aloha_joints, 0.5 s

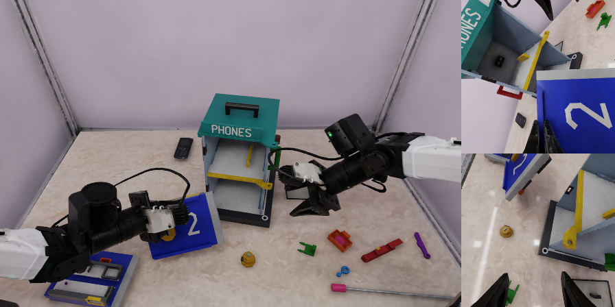R joints 32 85 59 -30 -31 -55, 267 -135 149, 12 69 -71, 98 3 19, 59. L joints -47 72 21 37 2 55, 252 123 162, 64 -73 -26, -57 -22 -79, 7. Camera -174 19 664, 76 -2 -65, -2 -100 0
[-0.816, 1.260, 0.361, 0.649, 0.029, 0.963, 0.07, 0.550, 1.489, 1.029, -0.529, -0.548, -0.967, 0.63]

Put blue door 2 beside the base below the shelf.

[-0.916, 1.519, 0.402, 1.110, 0.191, 1.325, 0.00, 0.549, 1.489, 1.032, -0.539, -0.542, -0.963, 0.65]
